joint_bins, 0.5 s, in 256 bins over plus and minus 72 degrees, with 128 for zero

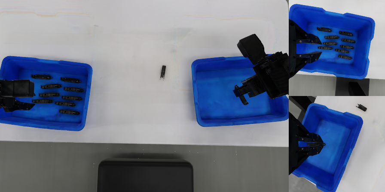R joints -85 -52 92 -82 -105 78 -19, 433 -317 88, 0 0 -100, 45 -89 0, 14. L joints 154 107 141 -101 -4 23 -72, 394 404 69, 1 -14 -99, -100 -6 0, 27. Camera 300 8 851, 14 0 -99, 2 -100 0

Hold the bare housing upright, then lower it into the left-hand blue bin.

124 133 139 129 65 104 73 0 127 127 128 109 154 152 144 78
